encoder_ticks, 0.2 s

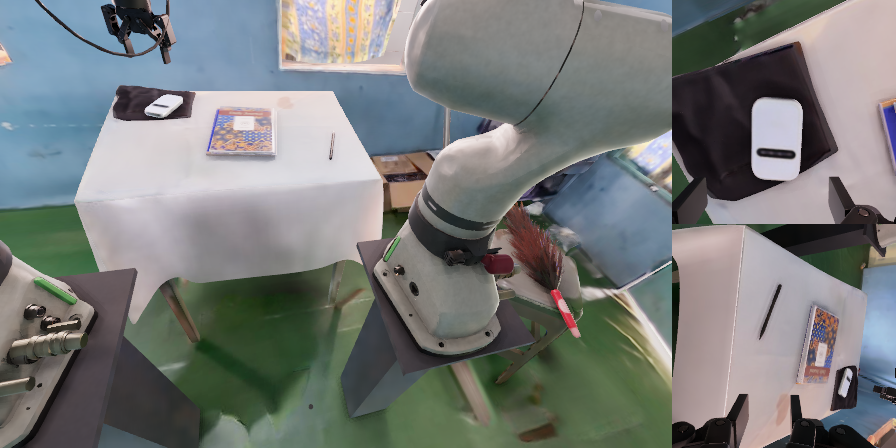R joints -32 27 -1 -93 34 85 129, 530 -454 253, -13 73 -67, -12 66 74, 35. L joints -5 28 -4 -105 4 133 10, 636 202 129, 0 0 -100, -38 -93 0, 88. Camera -244 -28 445, 64 -25 -73, -24 -96 12
1688,2357,2034,993,2430,3012,3514,35,1989,2367,1999,853,2094,3556,2157,88

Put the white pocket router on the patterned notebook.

1688,2357,2034,993,2430,3012,3514,35,1989,2380,1999,852,2098,3570,2163,88
